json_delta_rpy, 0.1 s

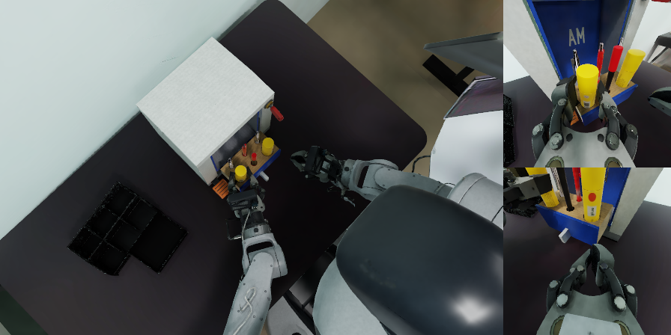R 359 -141 107, 85 41 -34, 44 -90 1, 0. L 425 -2 167, 87 -49 -7, -50 -87 -1, 32. Camera 253 126 1334, 14 -13 -98, -70 -71 0

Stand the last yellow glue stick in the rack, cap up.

{"left": {"grip": 0.24}}
